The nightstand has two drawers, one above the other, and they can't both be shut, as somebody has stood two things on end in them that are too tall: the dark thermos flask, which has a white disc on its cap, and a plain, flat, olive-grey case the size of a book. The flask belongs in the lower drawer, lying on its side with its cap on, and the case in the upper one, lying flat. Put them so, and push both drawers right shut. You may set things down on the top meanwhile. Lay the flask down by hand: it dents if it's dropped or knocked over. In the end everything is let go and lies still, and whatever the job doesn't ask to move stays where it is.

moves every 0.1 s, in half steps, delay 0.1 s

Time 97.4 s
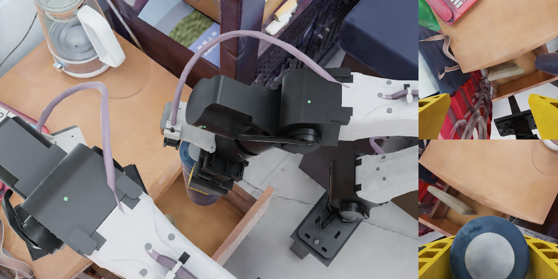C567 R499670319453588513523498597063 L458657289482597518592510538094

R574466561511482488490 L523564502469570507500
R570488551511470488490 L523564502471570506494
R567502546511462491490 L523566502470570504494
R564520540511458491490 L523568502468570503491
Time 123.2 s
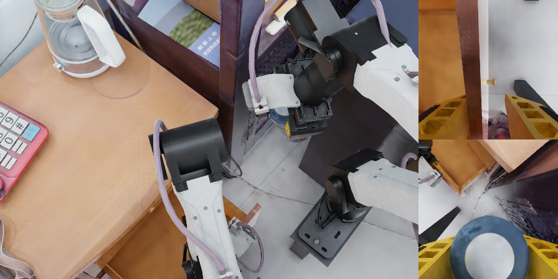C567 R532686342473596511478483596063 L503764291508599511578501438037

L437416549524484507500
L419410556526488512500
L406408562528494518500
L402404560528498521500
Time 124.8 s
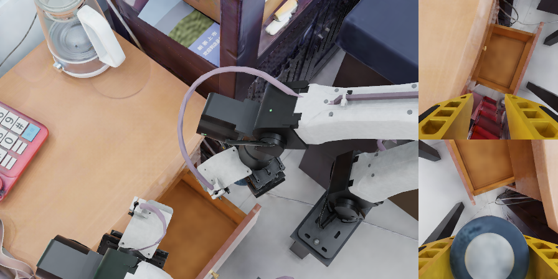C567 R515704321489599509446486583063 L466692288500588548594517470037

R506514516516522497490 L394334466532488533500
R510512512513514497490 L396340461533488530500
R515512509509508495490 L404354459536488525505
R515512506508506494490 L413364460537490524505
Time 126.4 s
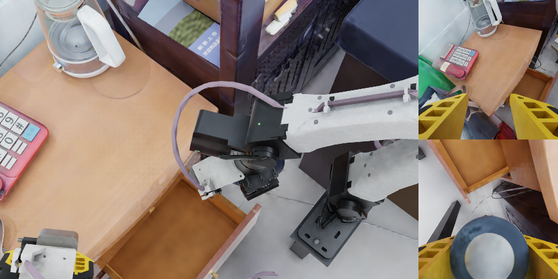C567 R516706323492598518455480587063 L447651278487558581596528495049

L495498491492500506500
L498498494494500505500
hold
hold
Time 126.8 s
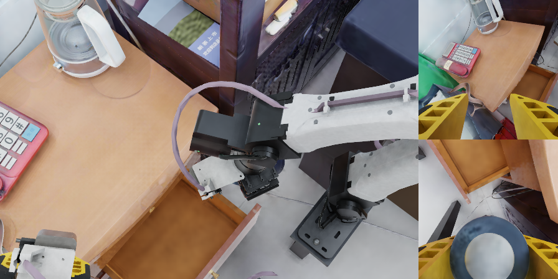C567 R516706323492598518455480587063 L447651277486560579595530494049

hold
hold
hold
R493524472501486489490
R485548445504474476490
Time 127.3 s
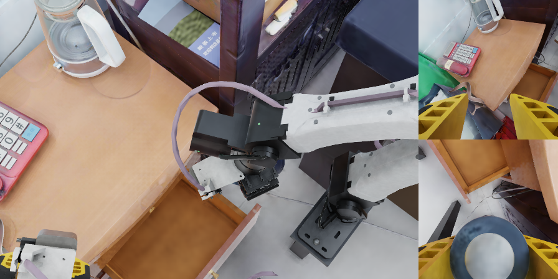C567 R516707322492598518453481586063 L446651277486560578595530494049

R464566434509476477490
R445564442517488483490
R419558452523498497490
R409558456525504502490
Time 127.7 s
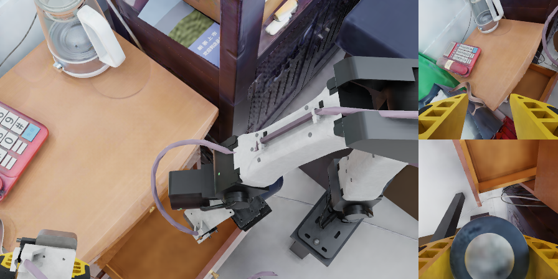C567 R513719311506598521437487576063 L446651277485560578595530494049

R413564460524506504490
R417570462524508504490
R420574465519508505490
R419578468517508504490
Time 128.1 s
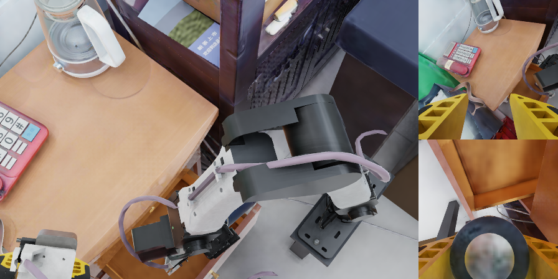C567 R500732303508595531435481574063 L446651277485560578595530494049

R428576476515508503490
R437576480513508503490
R449572485510506502490
R457568492508504501490
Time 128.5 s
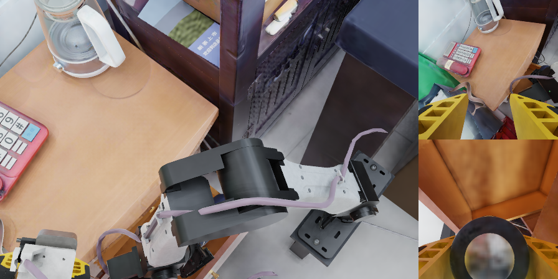C567 R489749298510593536437478575063 L446651277485560578595530494049

R466562497507502499490
R473558499
R480552504504498499490
R485550507503496497490
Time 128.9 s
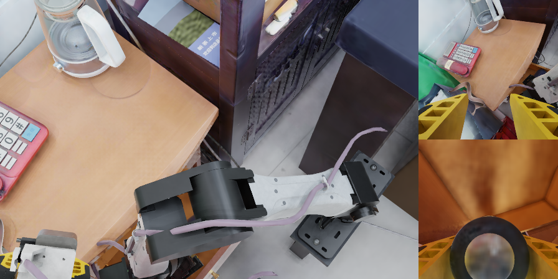C567 R485760297512592537437478575063 L446651277485560578595530494049

R491544508500492497490
R494540505499488498490
R497540503492484499490
R500548500484480503490
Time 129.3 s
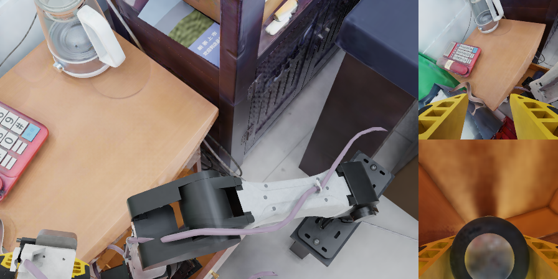C567 R485765297512592538434479572063 L446651277485560578595530494049

R502560496475480505490
R513568497470480501490
R524570498466482497490
R537572495462482495490
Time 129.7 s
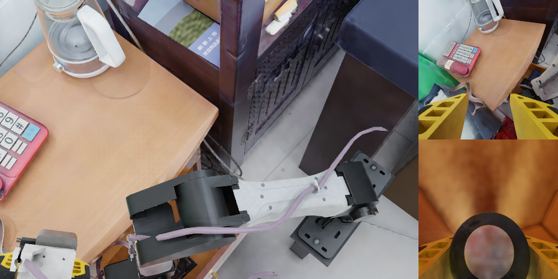C567 R479771297498595531429476567063 L446651277485560578595530494049

R545576492459486495490
R551580486457486494490
R551576484457488494490
R549572481455488496490
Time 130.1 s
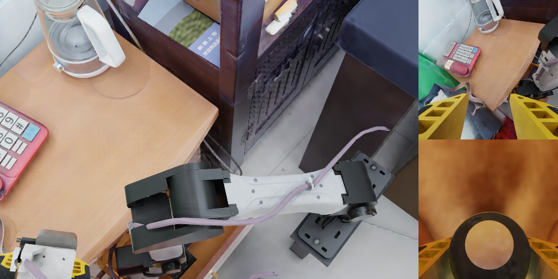C567 R477781297486598516425479563063 L446651277485560578595530494049

R535554474459488497490
R525536467463488502490
R525524467470490499490
R526518471475494495490
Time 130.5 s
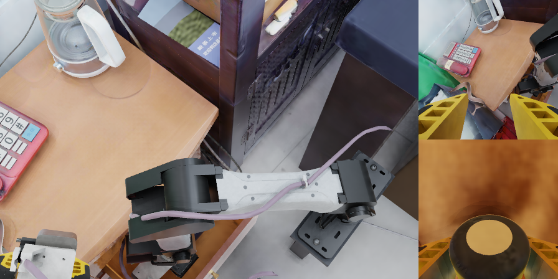C567 R477786297481598505423482561063 L446651277485560578595530494049

R524514472478496492490
R524512475479498494490
R522512477479500494490
R522512477479500494490
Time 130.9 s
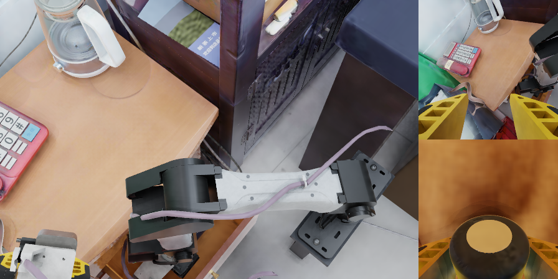C567 R478786296481598503422483560063 L446651277485560578595530494049

R522512477481500492490
R522510477482500494490
R519508479485502494516
R518508480486502493516
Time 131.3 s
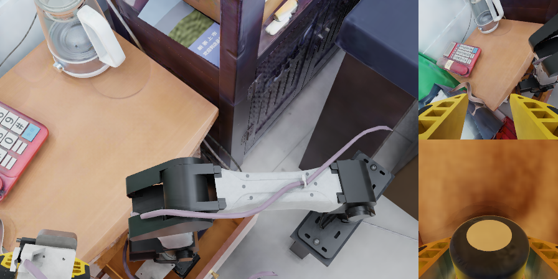C567 R479787295482598499421486560063 L446651277485560578595530494049

R514506486491502495513
R498496501
R495496507
R496496508
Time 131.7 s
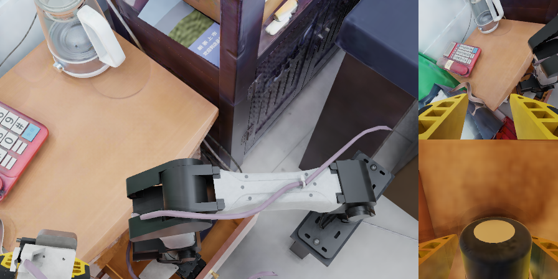C567 R481788292484598492422492562077 L446651277485560578595530494049

R496496508
R495496507
R495496507
R494496508
R492494506
R494494505
R493496504
R493494504
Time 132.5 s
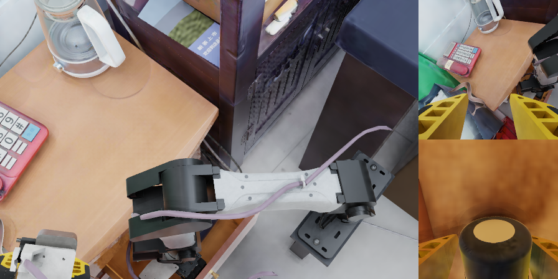C567 R481788293484599494422491562077 L446651277485560578595530494049

R493494501
R492494499
R492496499
R492496499
R493496498
R493496498
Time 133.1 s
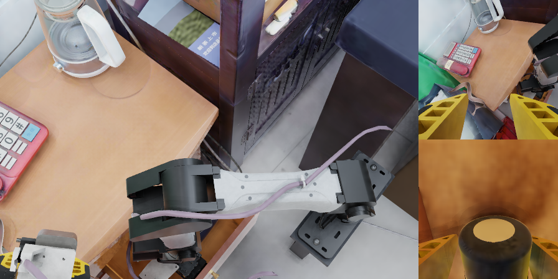C567 R481788293484599495422491562077 L446651277485560578595530494049

R496498498
R496498498
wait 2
R493470495501498504500
R491440492506498508500
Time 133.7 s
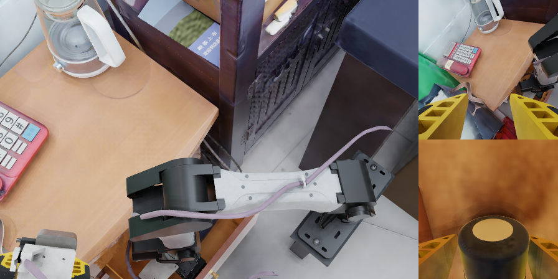C567 R481787293484599495422490562077 L446651277485560578595530494049

R488420495512500511500
R489418496515500511500
R499420498516502510500
R506422501515504509500
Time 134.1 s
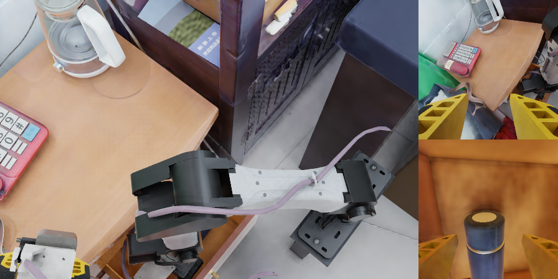C567 R478772292478597500421482558077 L446651277485560578595530494049

R508420491516504510500
R509418485517502512500
R521430491518504509500
R534444500518506503500
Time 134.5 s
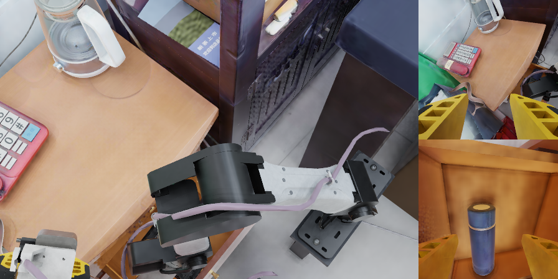C567 R479758289472596507421473554077 L446651277485560578595530494049

R554468512513510497500
R567482515509510492500
R585498513499510486490
R596508506490510482490
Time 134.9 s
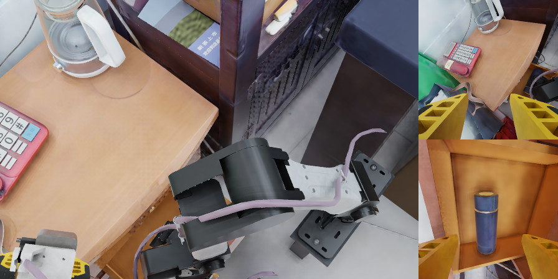C567 R488753291475596512421472554075 L446651277485560578595530494049

R599514494483508480484
R596516481476506481488
R589518476472506482485
R591522475472506479490
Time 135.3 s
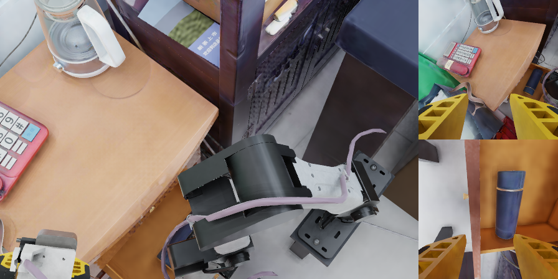C567 R504754293485599509420483557054 L446651277485560578595530494049

R592532479475508476482
R595542484476508473486
R586552489480508475479
R574554489482506478485
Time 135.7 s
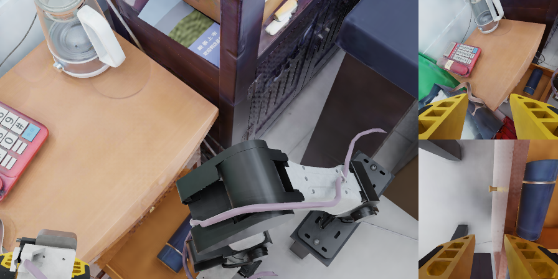C567 R517758290495600497420498559026 L446651277485560578595530494049

R544548490487506487481
R529542494491506492487
R511536501497506497489
R498534507501506502500
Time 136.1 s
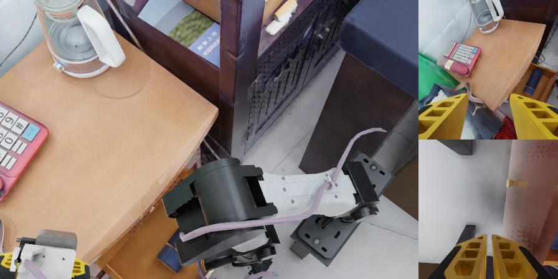C567 R521764290497600494420502559000 L446651277485560578595530494049

R481534518506506508500
R471532531513508510500
R464532548520506515500
R456532557525504518500
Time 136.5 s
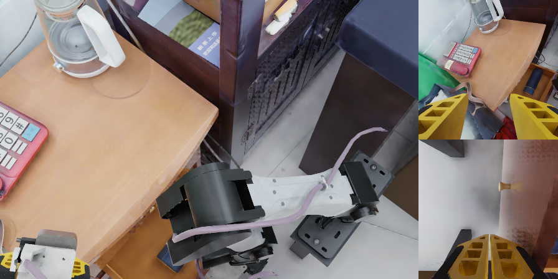C567 R517767291491600496421496562000 L446651277485560578595530494049

R441532570534502526500
R420530582542502535500
R403526590547504542500
R395522596551506543500
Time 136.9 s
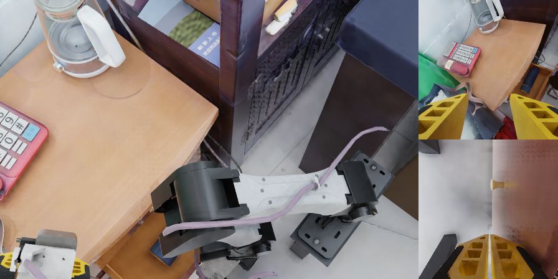C567 R509771299478597507423478561000 L446651277485560578595530494049

R394520598551508543500
R395518596550508542500
R399514594549510540500
R402512591549510540500
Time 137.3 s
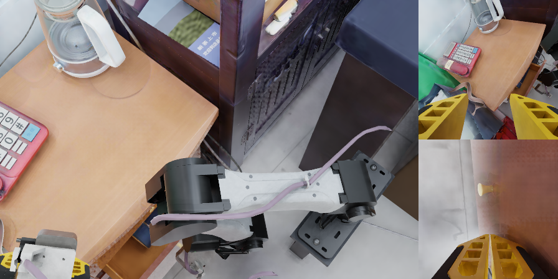C567 R493774311457586526433450556000 L446651277485560578595530494049

R412504582545510536500
R422500575542508533500
R442490558534508526500
R456486547529506520500
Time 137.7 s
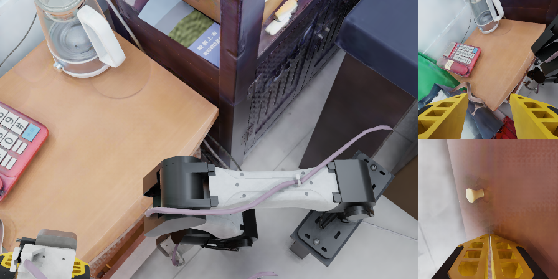C567 R480775320443571541445430546000 L446651277485560578595530494049

R460488543520506512500
R458494547515506509500
R455496550510508510500
R455496550508508509500
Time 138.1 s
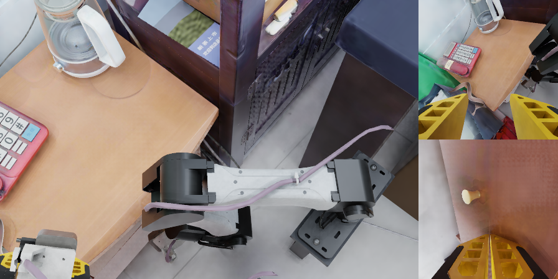C567 R475774324441567544447426541000 L446651277485560578595530494049

R469496538506508508500
R477496529505508506500
R476494528506508508500
R476492528506510511500
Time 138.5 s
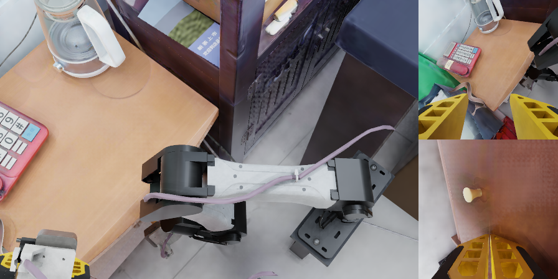C567 R474775325441568544445427540000 L446651277485560578595531494049

R475490526506510511500
R475490526505510512500
R475492526505510512500
R475492526505510512500
R498488501507504505500
R521486475508500501500
R541476461511500501500
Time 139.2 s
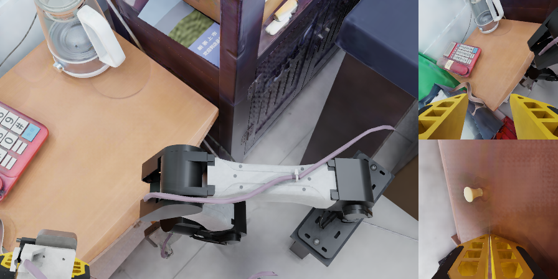C567 R474774325441567545445426538000 L446651277485560578595531494049

R552470450511500504500
R552468465511508507500
R543466480510514510500
R529466491509516514500
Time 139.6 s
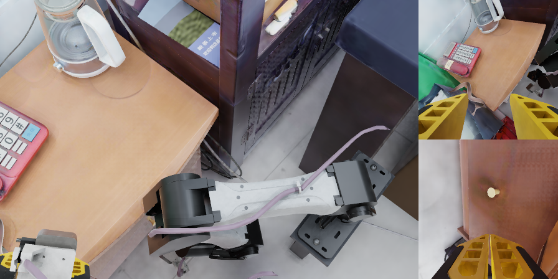C567 R482771317441566546441426532000 L446651277485560578595531494049

R525472495509516514500
R526478497508512509500
R527480496508510509500
R524482501506512508540
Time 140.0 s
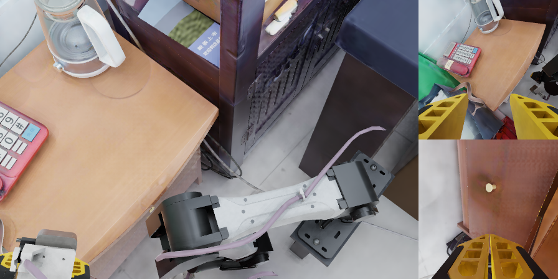C567 R486767314440562550445422530000 L446651277485560578595531494049

R522484508506514508540
R513486510504512507540
R508490509502510509521
R506494508502508506511
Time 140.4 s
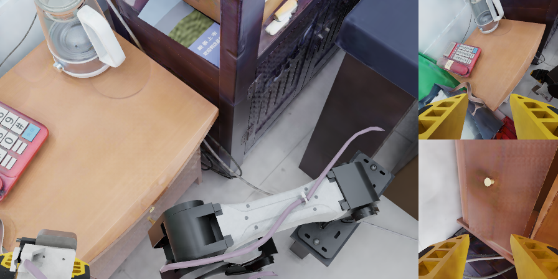C567 R488765314440560553447421530054 L446651277485560578595531494049

R508496506501506504500
R507498505501504504500
R507498505
R505498503
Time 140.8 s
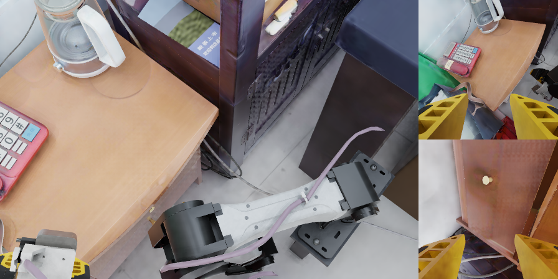C567 R488764315440559555449420530060 L446651277485560578595531494049

R507500502
R507502502
R505504503
R505504503
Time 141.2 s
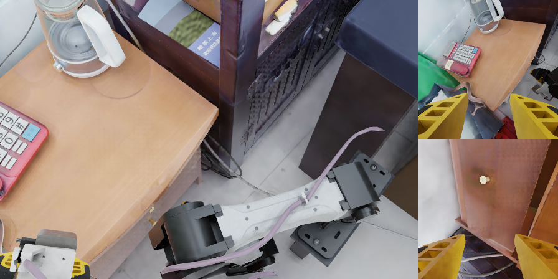C567 R487764315440557555451419531060 L446651277485560578595531494049

R507506502
R507506502
R507506502
R504504502
